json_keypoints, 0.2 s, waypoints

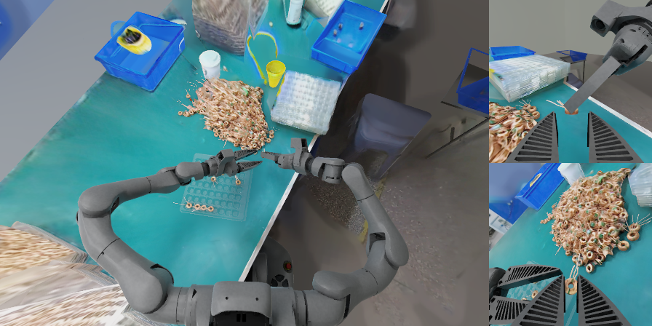R 583 -86 104, 46 67 -58, 36 -74 -57, 18. L 568 -48 101, 40 -85 -33, -90 -43 0, 48. Camera 51 5 1143, 42 0 -91, 3 -100 1
{"right": {"points": [528.3, -166.7, 173.8, 576.4, -72.0, 114.8, 590.2, -100.3, 93.1]}, "left": {"points": [519.0, 54.1, 141.5, 536.8, -62.7, 101.4, 598.4, -33.2, 101.2]}}

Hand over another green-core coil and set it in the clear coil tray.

{"right": {"points": [524.0, -161.5, 175.2, 574.4, -71.1, 113.1, 583.6, -89.9, 98.5]}, "left": {"points": [525.7, 40.5, 133.8, 543.1, -76.5, 93.4, 606.0, -46.3, 93.2]}}
